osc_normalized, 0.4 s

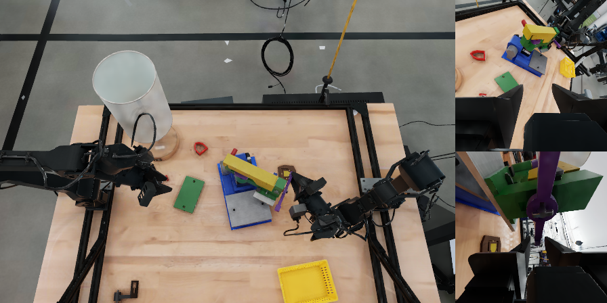R 50 -174 122, 83 55 -5, 12 -9 99, 21. L -3 199 213, -1 -76 -65, -77 -41 49, 45. Camera -271 15 1049, 40 1 -92, 1 -100 -1

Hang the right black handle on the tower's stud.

[-0.057, -0.037, 0.001, -0.001, -0.001, -0.001, 0.45, 0.000, 0.000, 0.000, 0.000, 0.000, 0.000, -0.16]
